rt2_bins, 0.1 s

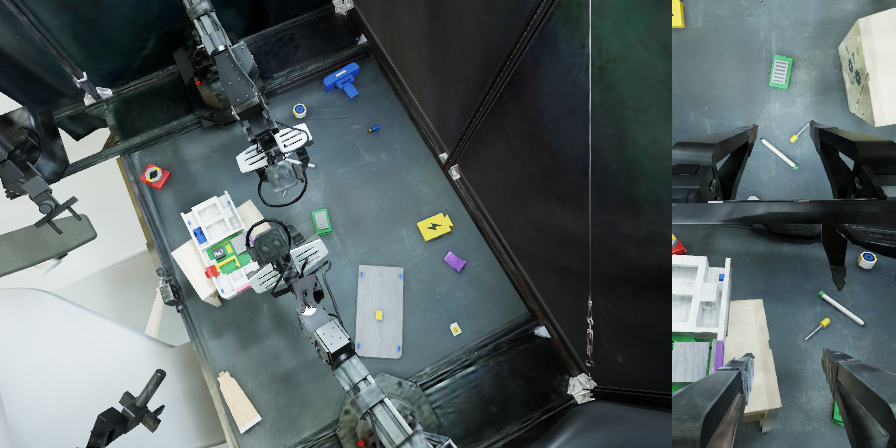R -41 -27 217, 1 89 -46, 99 5 12, 40. L 43 85 187, 14 -26 -96, -99 4 -16, 48. Camera -40 -298 1037, 13 27 -95, 90 -44 0

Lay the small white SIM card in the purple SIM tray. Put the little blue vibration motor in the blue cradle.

0 135 128 127 129 126 130 90 135 130 126 130 129 127 46
